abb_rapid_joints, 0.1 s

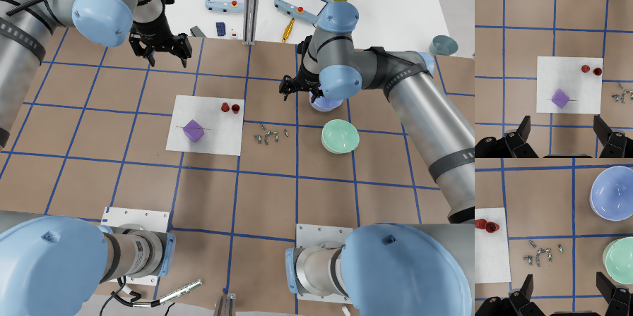R joints 95 -85 98 -106 -90 6, 520 -190 237, 3 0 -100, 0 -100 0, 88. L joints -92 -91 -86 -89 89 -4, 517 221 363, 7 -1 -100, 4 -100 1, 87. Camera 60 -9 883, 33 2 -94, 8 -100 1
T_ROB_R: MoveAbsJ [95.4,-84.7,98.3,-106.4,-90.2,5.7], vmax, fine, tool0;
T_ROB_R: g_MoveTo 87.6;
T_ROB_L: MoveAbsJ [-91.9,-90.8,-85.7,-88.6,89.4,-4.3], vmax, fine, tool0;
T_ROB_L: g_MoveTo 87.1;

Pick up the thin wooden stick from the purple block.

T_ROB_R: MoveAbsJ [101.1,-82.0,112.0,-121.6,-90.3,11.0], vmax, fine, tool0;
